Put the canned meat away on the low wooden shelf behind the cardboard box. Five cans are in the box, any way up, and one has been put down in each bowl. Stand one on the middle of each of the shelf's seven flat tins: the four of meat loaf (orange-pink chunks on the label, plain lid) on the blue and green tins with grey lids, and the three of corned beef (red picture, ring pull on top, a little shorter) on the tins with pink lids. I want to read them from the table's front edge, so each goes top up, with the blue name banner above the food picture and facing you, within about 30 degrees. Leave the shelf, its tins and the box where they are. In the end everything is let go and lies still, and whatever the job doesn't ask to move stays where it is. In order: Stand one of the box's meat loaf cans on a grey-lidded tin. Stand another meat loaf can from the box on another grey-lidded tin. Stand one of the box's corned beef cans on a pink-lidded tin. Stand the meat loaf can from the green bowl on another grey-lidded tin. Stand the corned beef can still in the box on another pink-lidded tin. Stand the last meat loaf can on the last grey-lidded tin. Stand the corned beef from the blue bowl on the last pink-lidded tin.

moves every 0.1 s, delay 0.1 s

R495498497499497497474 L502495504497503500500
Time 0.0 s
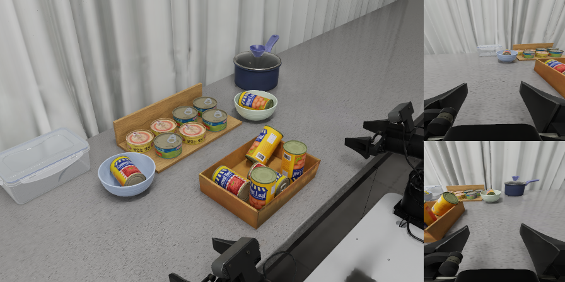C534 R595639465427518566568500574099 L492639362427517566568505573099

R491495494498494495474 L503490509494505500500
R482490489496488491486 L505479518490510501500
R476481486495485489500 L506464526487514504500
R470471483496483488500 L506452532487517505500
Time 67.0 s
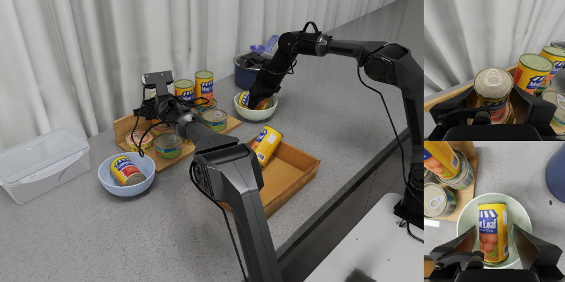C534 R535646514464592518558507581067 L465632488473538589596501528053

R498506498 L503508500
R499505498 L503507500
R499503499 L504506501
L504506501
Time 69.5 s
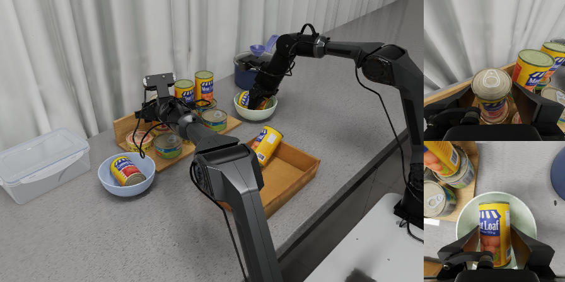C534 R534648514465592516557507582054 L466634488474539588596501527067

L506495479498500500500
L508492472
R500494501501500501490 L511487468498500495500
R499489502 L514484468499501489500
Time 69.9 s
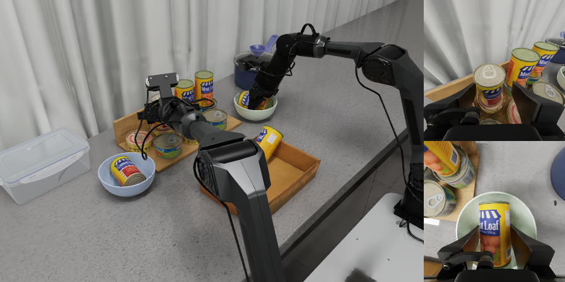C534 R534648514465592516557507582054 L469631482476541588596500526067

R497479503502500503490 L516484475499503482500
R495469504503501504490 L518487482498505478500
R494458502505499506490 L519492487497506476500
R495450500506498508490 L519493489497506477500
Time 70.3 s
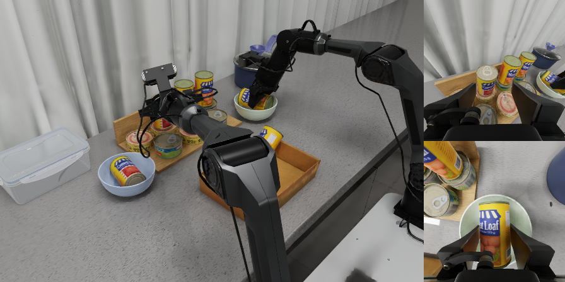C534 R534644514464592516556507582054 L474623474485543589596483524067

R497455499506498507490 L516494492498505482500
R495450495508496510490 L515494493499504483500
R492446491509494512490 L516493493499504482500
R490443488510492513490 L517493493499504481500
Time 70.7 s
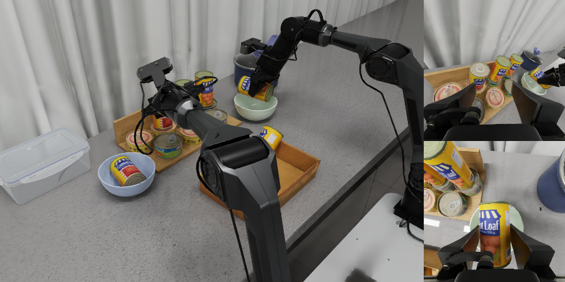C534 R533634514460589519554506584054 L478618471496546589592467521067

R483449480508490513490 L518492493500505481500
R476456473506488513490 L518491493500505480500
R472461467505487513490 L519491494500506480500
R470467462503486513490 L519491494500506480500
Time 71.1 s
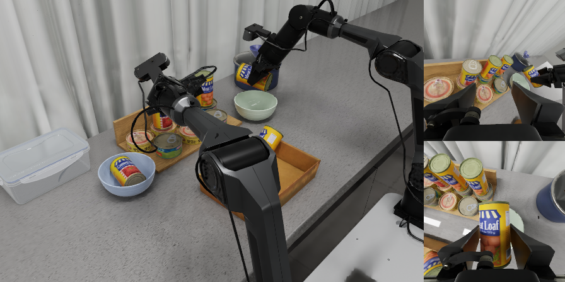C534 R530623509450584518544507590054 L482614469506545589586452518067

R470470460503486513490 L521491494500507480500
R469473460502487512490 L522491493499507480500
R471474460503487513490 L524491493499508479500
R472473459503487515490 L525490493499508478500
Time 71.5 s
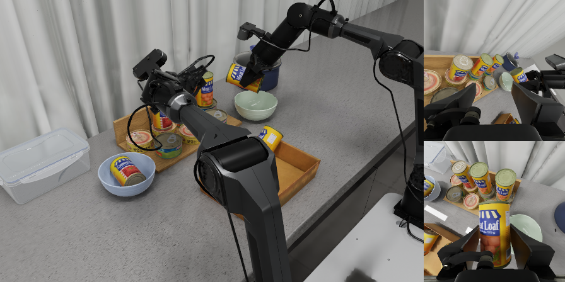C534 R522618496442581509528509596054 L486609467517542589577438515067

R474472461503488516490 L525491493500508479500
R477474464503489516490 L525492493500508480500
R481477468503490515490 L525494493499508481500
R484479472503492514490 L524498494499508482500
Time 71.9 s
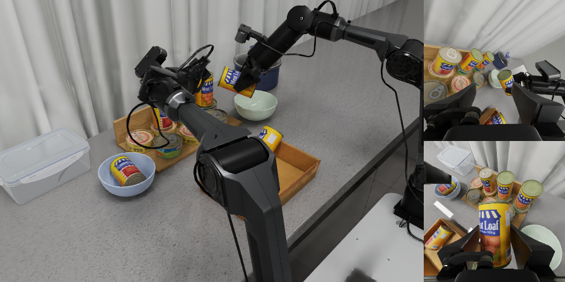C534 R516615484434575501512510599054 L492604465527538589567426511067

R485480477502494513490 L521501495498508484500
R486481480501496512490 L519503495498507485500
R489482487501498511490 L515505496498506488500
R490483489501499510490 L515505497498506489500
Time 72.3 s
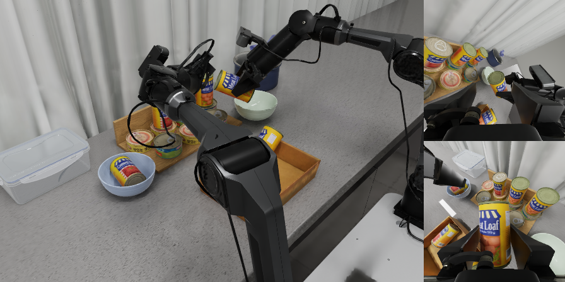C534 R514615477429571496503509600054 L496601464533535588560421509067

R491483490500499510490 L515506497498506489500
R491483488500499510490 L516506496498506488500
R491484488500499510490 L516506496498506488500
R491484488500499510490 L516506496498506488500
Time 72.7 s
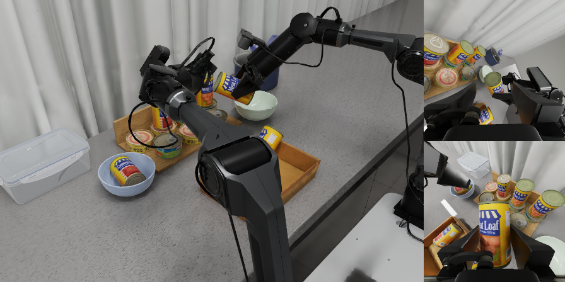C534 R514615474428569494500508600054 L497600463535534587558419508067

R491484489500499510490 L516506496498506488500
R492483491500500509490 L515507497498506489500
R493483494500501508490 L513507498498506490500
R493483496499502508490 L512508499498505491500
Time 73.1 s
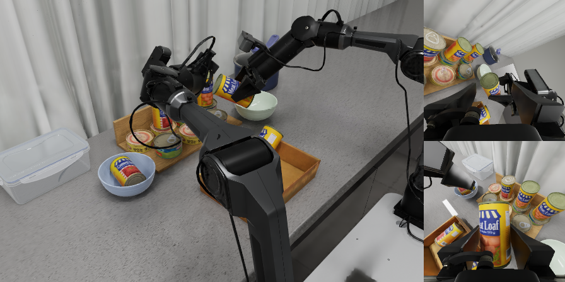C534 R513615472426567493497507600054 L499599462537532587555417508067

R493483497499502507490 L511508499498505491500
R493484498499502507490 L511508499498505491500
R492484497499502507490 L511508499498505491500
R494486498499501506490 L509508499498504493500
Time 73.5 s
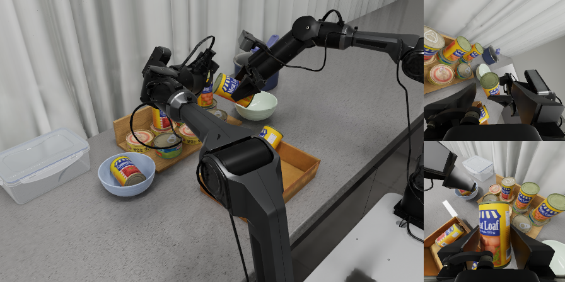C534 R513614472425565493497507600054 L499599462538531587553415507067

R496490499499501504490 L505508500498503495500
R498495499 L502506501499502497500
R499497500 L501504501
R499498500
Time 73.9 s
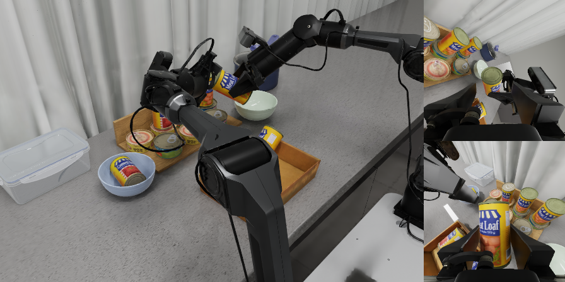C534 R512611471422562493498508600054 L501601462542530585548413507067

hold
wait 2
L501502504502501501500
L503505509504503501500
L506507516504503500500
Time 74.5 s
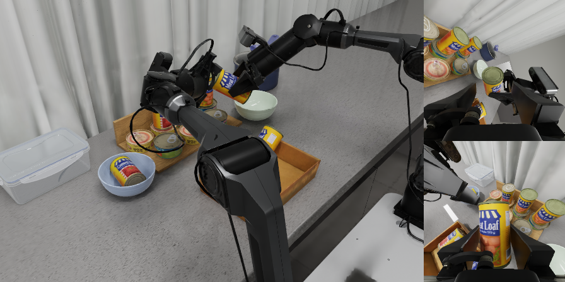C534 R511611471422562493498508600054 L501602463543529585548413506067

L509507519504502500500
L512503520504501501500
L509497515504500502500
L507494512503500502500
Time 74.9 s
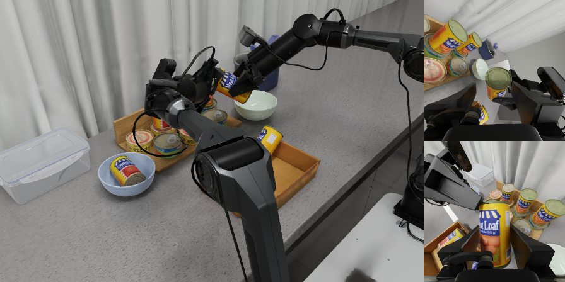C534 R511611471422562493498508600054 L504606467546527584547412503067

L507496512
L507497511
L506498511
L505498509
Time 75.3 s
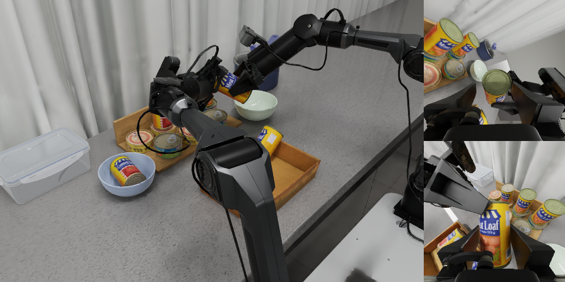C534 R511611471422562494498508600054 L506606471547526584547412501067

L505497509
L505497509
L504497507
L503496505
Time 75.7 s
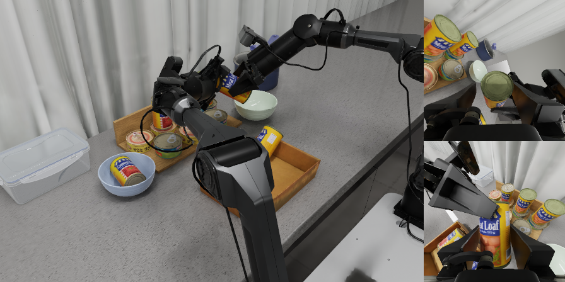C534 R511611471422562494498508600054 L507607473547526584547412501067

L502495503
L501495502
L501495502
L501495502
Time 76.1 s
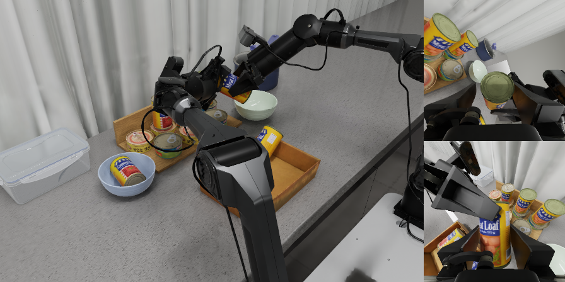C534 R511611471422562494498508600054 L507607474547526584547412501067

L501495501
L501496500
L500497500
L500497500
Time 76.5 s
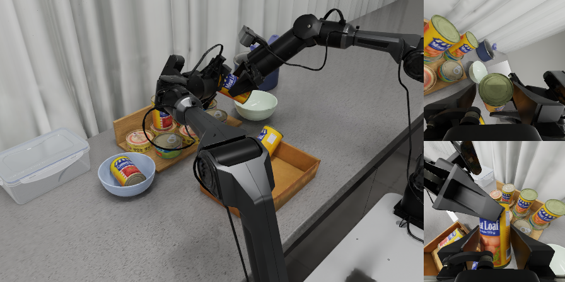C534 R511611471422562493498508600054 L507607474546527585548412501067

L500497499
hold
hold
L500499499500499500460
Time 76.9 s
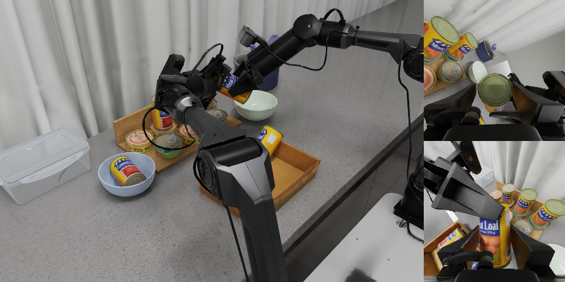C534 R511611471422562493498508600054 L507607474546526585548412501067

L500499499500499500460
L499501500500499500460
L499502500500500499460
L500502500500500499460
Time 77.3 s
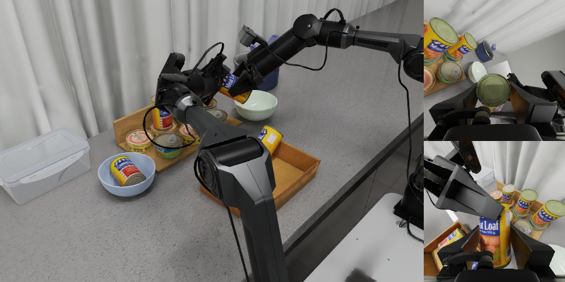C534 R511611471422562493497508600054 L508606474545526585549413501054

L500502500
L500502500
L500502500
L500502500
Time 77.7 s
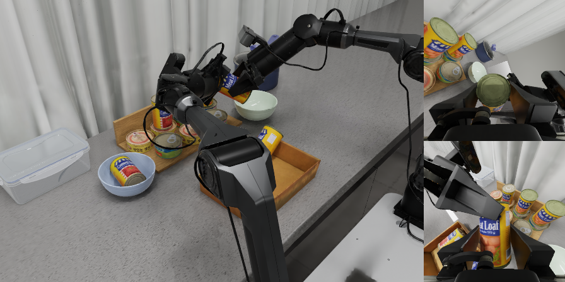C534 R511611471422562493497508600054 L508606474545526585549413501054

hold
hold
hold
R500500501500500500515 L496500499501500503490
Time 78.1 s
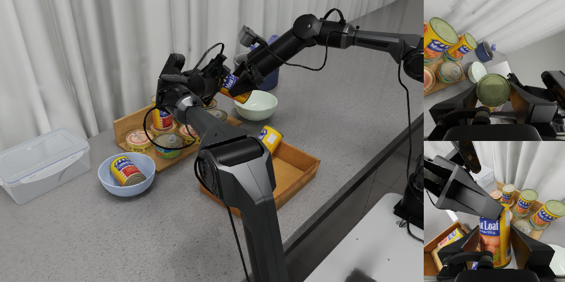C534 R511611471422562493497507600054 L508606474545526585549413501054

R500500501500500500515 L492499498502500507490
R500500501500500500512 L485501496503500514490
R501503501 L478499494504500520490
R505502501 L474498493505500524490
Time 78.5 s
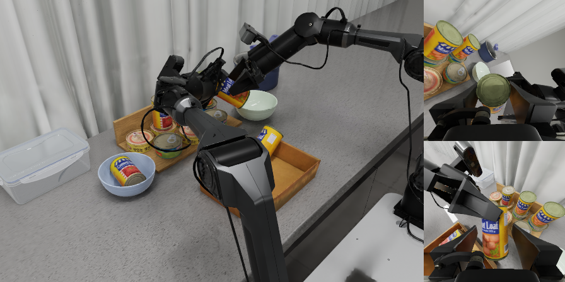C534 R511609471421561494497507600067 L505609473544529585555417501054

R509499500499499497500 L473498493505500526490
R519489497498500496500 L474496494505500526490
R527481494498500495500 L474495494505500526490
R522485494499499495500 L482490496505500519490
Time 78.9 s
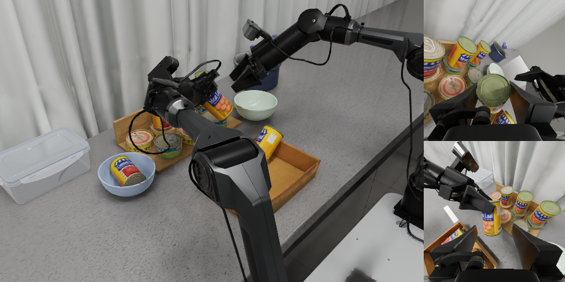C534 R514606471421561494499509600067 L497614471537539585574432499054

R520493483497503492500 L480489497506500520490
R519502471494507489500 L476489497506499522490
R514507475494507490500 L479487497506499518490
R512514472493509490500 L476487497505499520490
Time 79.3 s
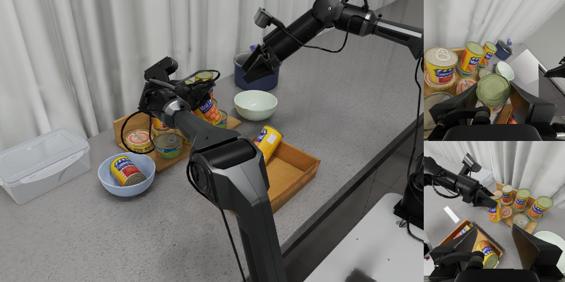C534 R521599466423564496505512599067 L492617469532544584585447495054

R510521471493511488500 L473488496505499523490
R506530468492513487500 L470489496505499526490
R502535468492513487500 L467488496505498527490
R500532478495510489500 L473486498505498521490
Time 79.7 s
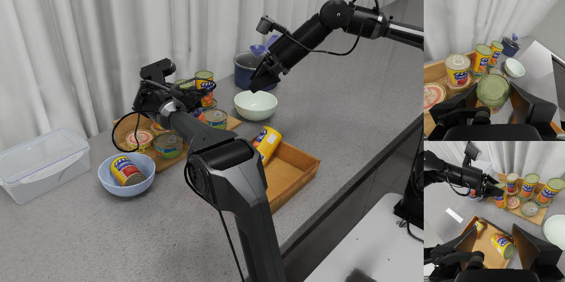C534 R524602454430571498518520596067 L485620468525549584593465492054

R497533480497510490500 L475485498505498521490
R495535480498510490500 L475484498505498521490
R495535481498509490500 L475484498505498521490
R495538479499510490500 L477484498505497518490
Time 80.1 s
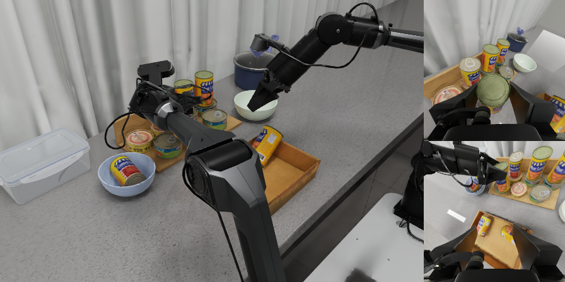C534 R524609444436577499531526591067 L480621467518552584598482490054

R495542477499511489500 L479484498505497516490
R495539482501510490500 L482483498505497514490
R496538481501510490500 L485482499504497511490
R497539478502510489500 L487481500504497508490
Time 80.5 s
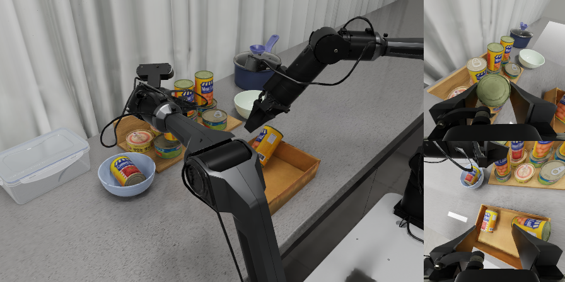C534 R523617435443582501544529585067 L476622466513553584599493489054

R498536482503510490500 L489480500504497507490
R500536482503509490500 L490479500505497506490
R502534485504508490500 L490479501505497506490
R503532488505508490500 L490479501505497506490
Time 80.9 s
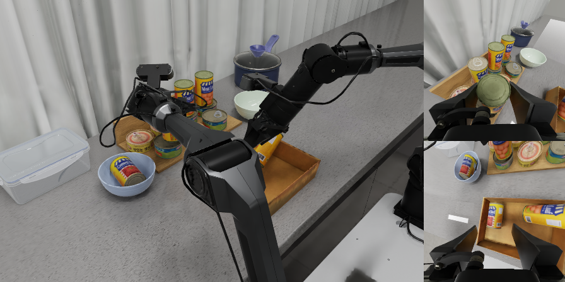C534 R523624425448585503555531578067 L475623466512553584599495489054

R503530492507507491500 L492481501504497505490
R503525497508505492500 L494485500503498504490
R502521500508503494500 L497491500502499502490
R502518502508502494500 L498497500
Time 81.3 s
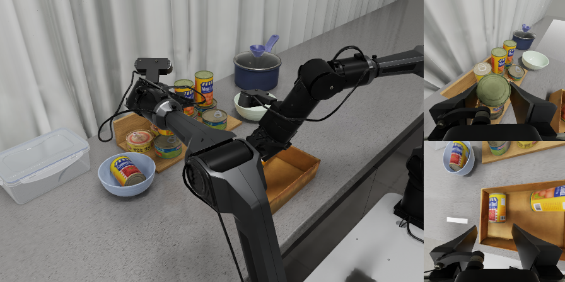C534 R523629418453588505563529572067 L473618466508551586600499491054

R502517503508502495500
R502517504509502494500
R502517504509501494500
R502517505509501494500
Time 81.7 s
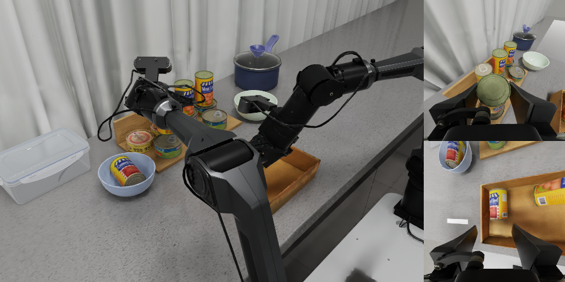C534 R523631416455589506566529569067 L473618466508550586600500491054

R502515506509501495500
R502513509509500496500
R502512511510499496500
R502511512510499496500
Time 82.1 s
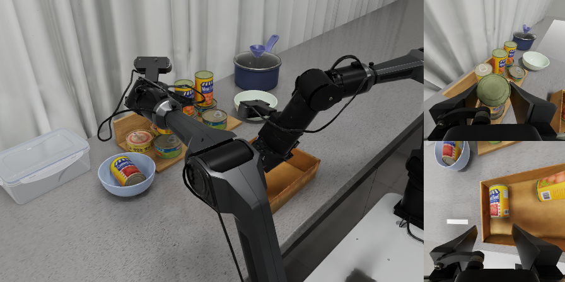C534 R524633414456590506568529568067 L473618466508550586600500491054

R502511512510499496500
R502511512510499496500
R502511513510498496500
R501509511509499496500
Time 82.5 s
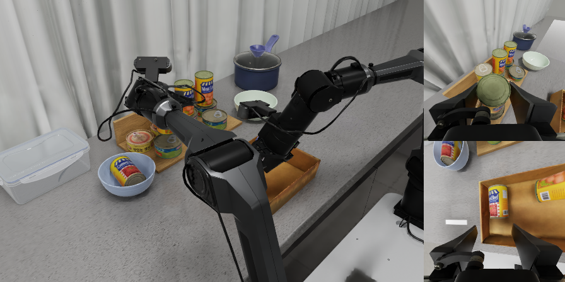C534 R524634414457590508568526568067 L473618466508550586600500491054

R501506509506499498500
R501503505504499499500
R501501503
R501501501
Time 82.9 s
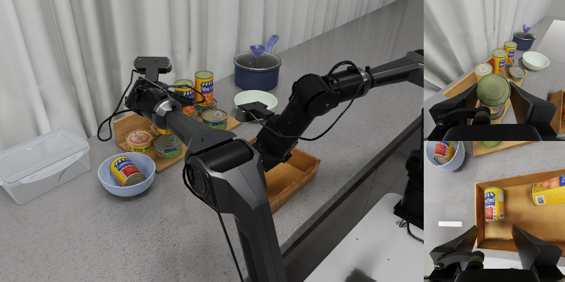C534 R524635417459590513568521570067 L473618466508550586600500491054

hold
hold
hold
hold
hold
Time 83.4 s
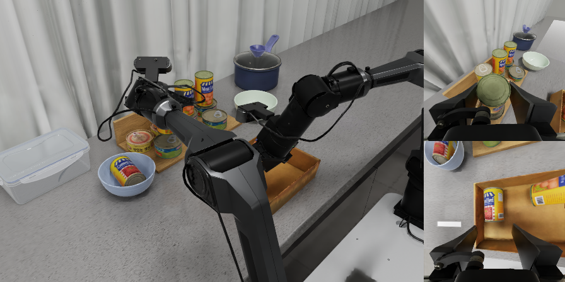C534 R524636417459590513568520570067 L473617466508550586600500491054

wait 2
R497505501 L500505500499500501490
R494511502501500499500 L500509500498500501490
R489520503 L500514500
R486525503 L501519500
R485525504 L501521500497500500490
R489516504 L502515500
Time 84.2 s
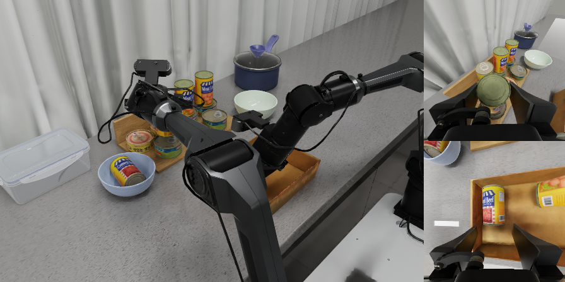C534 R522642417461591514568518571067 L472620466507551586600501492054

R491513504 L502512500
R491511504 L502511499
R491511504 L503511499
R493510503 L503511499
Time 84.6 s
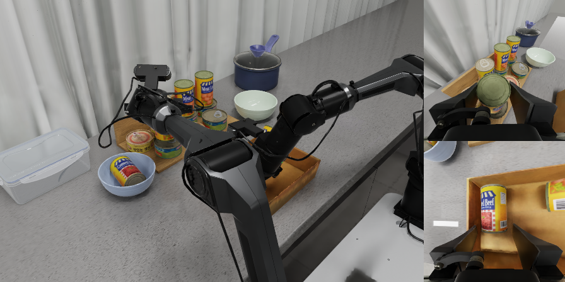C534 R520647418461591514567518572067 L472623466506551586600501492054

R493509503 L503510499
R494506503 L504509499
R494506503 L504509499
R495506504 L504509499
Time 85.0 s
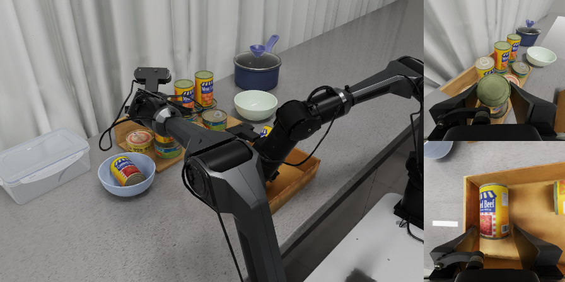C534 R519650418461591514567517572067 L472624466506551586600502492054

R495506504 L504509499
R496504503 L504508499
R496501502 L504507499
R497500502 L504506499
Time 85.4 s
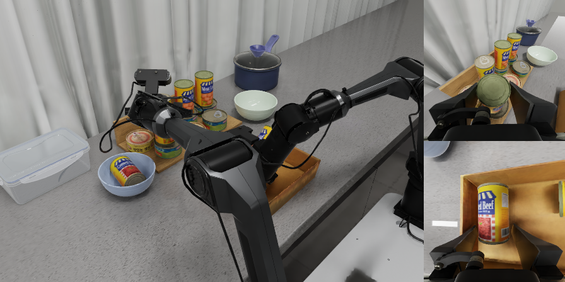C534 R518651418461591514567517572067 L472625466506551586600502492054

R497499502 L505506499
R497499502 L504506499
R497499502 L503504499
R497499502 L503503499
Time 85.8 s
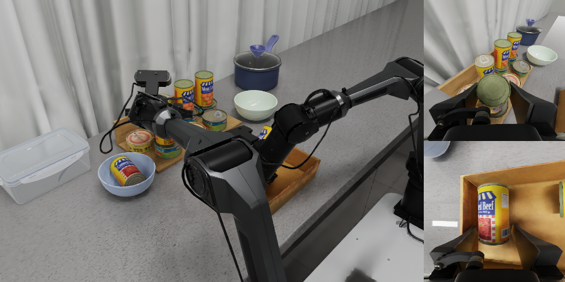C534 R518651418461591514567518572067 L472626466506551586600501492054

R498500501 L503503499
L503503499
L503503500
L502503500
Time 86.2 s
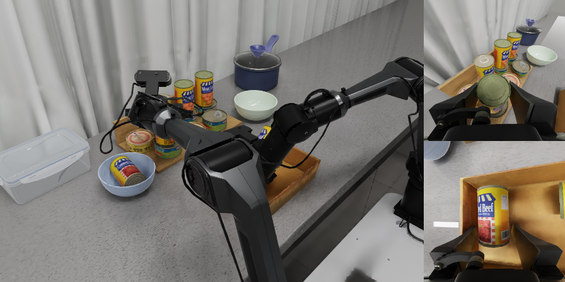C534 R518652419460591514568519571067 L472626466506551586600501492054

L502503500
L502503500
L502503500
L502502500
L502502500
L502502500
L502502500
L501502500
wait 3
R500500500500500500460 L501501499499500500515
R500500500500500500460 L501501500499500500515
R500500500500500500460 L500501500499500500512
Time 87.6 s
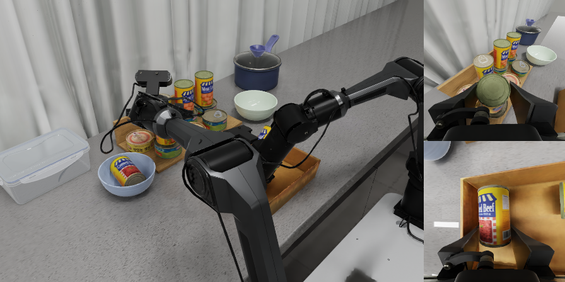C534 R517652419460591514568519571053 L473626466507552585600501492061

R500500500500500500460 L497499500
R500500500500500500460 L495498500
L495498500
L495498500
L496498500
L496495495
L496492490
R500494500500499501490 L495486477500500500500
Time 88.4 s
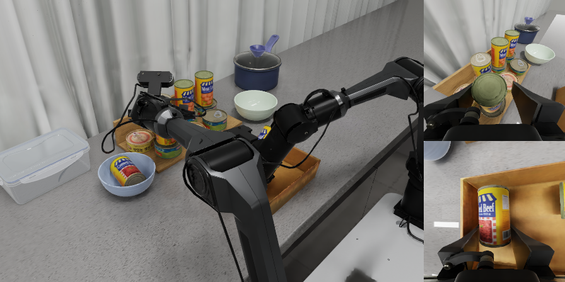C534 R517652419460591514568519571053 L473627465507553585600500491067

R499488500500499502490 L497481467
R503476501500499504490 L512479468499502495500
R506464502500499506490 L527480473499503491500
R508457503501499508490 L535484479498504488500
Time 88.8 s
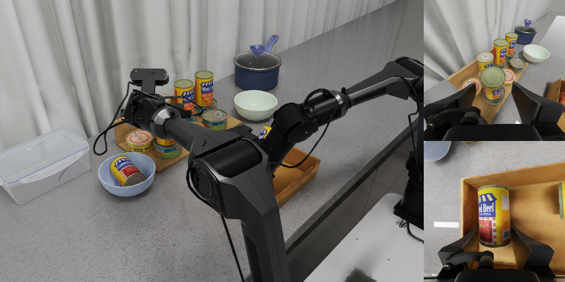C534 R518650419460590514568519571053 L473620456507553584600499492067

R514458506502498511490 L542488485498504486500
R520463508503498514490 L546490489497504484500
R522467509503497516490 L550492492497505482500
R519467508503497519490 L550492492496505482500
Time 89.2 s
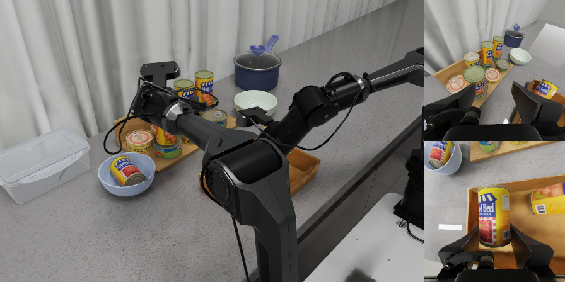C534 R523640422452586516566524572053 L484615451516553583599486490067

R517467508503496520490 L550492492496505482500
R516468508502495520490 L550492491496505482500
R515469509502495519490 L550492491496505481500
R514470510503495519490 L549492491496505481500
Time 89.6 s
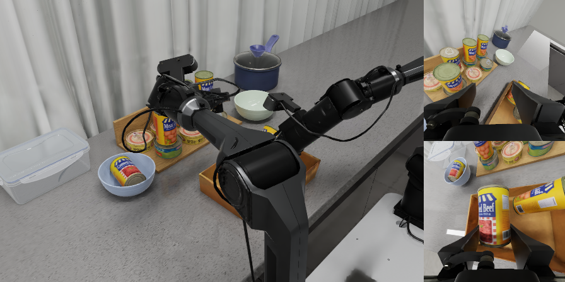C534 R531632426437576517559533573053 L499611448528553580595470487067

R513471512503495519490 L549493492496505481500
R514472513503496519490 L549493491496505481500
R515473513504496518490 L550493491496505481500
R515473512504496518490 L549492491495505481500
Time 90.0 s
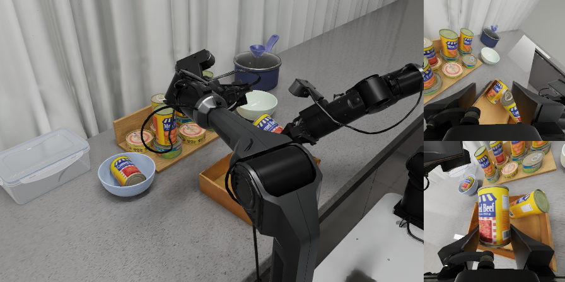C534 R538625432424563517551541576053 L513606445538549578588454486067

R515475511504496517490 L547493492495506482500
R512478509504496516490 L543494492495505483500
R510481507503496513490 L538496493496505485500
R507484505503496511490 L532498495496504486500
